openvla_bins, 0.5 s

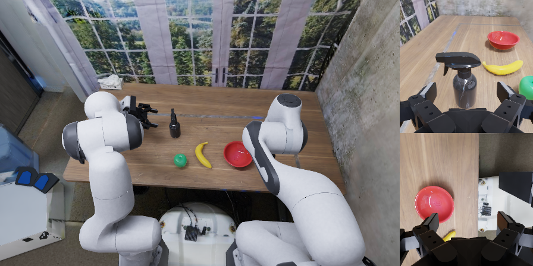R 265 81 961, 1 54 84, -5 84 -54, 85. L -227 -77 1227, 87 17 46, 12 83 -55, 85. Camera 1151, 2 -57 -82

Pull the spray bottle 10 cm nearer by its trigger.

128 128 128 128 128 128 255 129 128 146 129 147 112 255
